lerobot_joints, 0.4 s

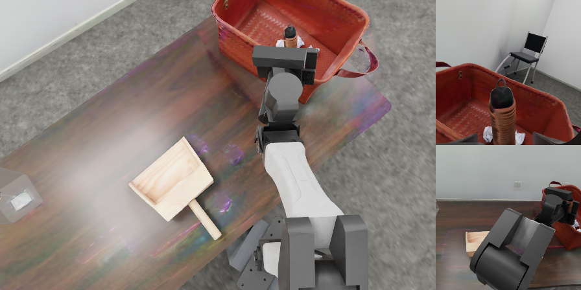R joints -54 89 43 42 18 -14, 408 220 187, 95 31 -5, 32 -91 27, 73. Camera 13 162 757, 21 13 -97, 55 -84 0
{"j1.pos": -54.0, "j2.pos": 88.6, "j3.pos": 43.5, "j4.pos": 42.0, "j5.pos": 17.7, "j6.pos": -14.5, "grip.pos": 98}

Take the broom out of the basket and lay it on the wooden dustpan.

{"j1.pos": -54.4, "j2.pos": 90.0, "j3.pos": 46.6, "j4.pos": 42.3, "j5.pos": 14.9, "j6.pos": -14.5, "grip.pos": 100}
